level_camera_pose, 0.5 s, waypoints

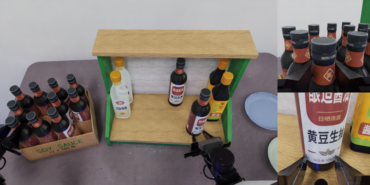R 192 777 377, -22 27 94, 97 0 22, 40. L -461 656 365, 37 0 93, 93 -1 -37, 32. Camera 871, -4 80 60, 100 5 0
R548694344478527594597500522040 L385664341537500593593499463032

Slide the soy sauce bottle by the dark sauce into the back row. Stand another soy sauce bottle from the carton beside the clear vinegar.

R547695362514527595599499486040 L385664341537500593593499463010
